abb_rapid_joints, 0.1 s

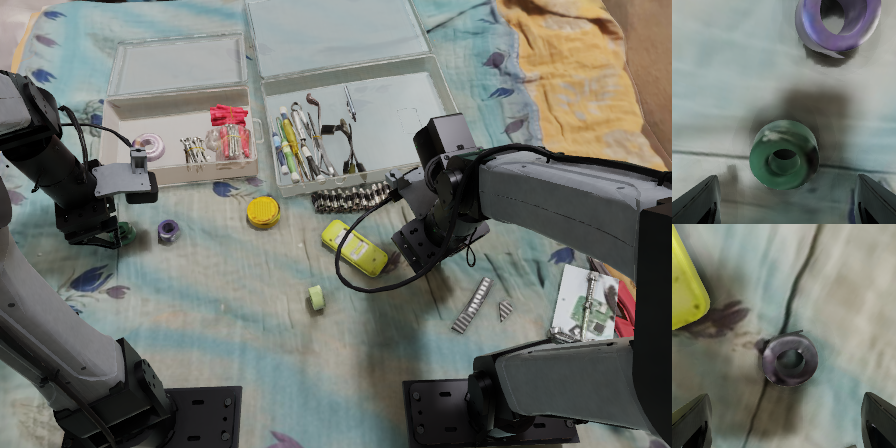R joints 13 79 35 -36 3 -18, 229 -166 59, 19 -1 -98, 50 -86 10, 73. L joints 24 106 63 -49 4 94, 284 324 52, 0 -7 -100, -94 -34 3, 66. Camera -61 -4 638, 50 -3 -87, -3 -100 2
T_ROB_R: MoveAbsJ [12.9,79.1,35.5,-36.0,3.1,-17.9], vmax, fine, tool0;
T_ROB_R: g_MoveTo 73.5;
T_ROB_L: MoveAbsJ [23.6,105.8,63.1,-49.1,3.6,93.7], vmax, fine, tool0;
T_ROB_L: g_MoveTo 66.4;

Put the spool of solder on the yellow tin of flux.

T_ROB_R: g_MoveTo 73.0;
T_ROB_L: MoveAbsJ [21.8,101.4,72.4,-60.4,2.5,92.6], vmax, fine, tool0;
T_ROB_L: g_MoveTo 91.3;
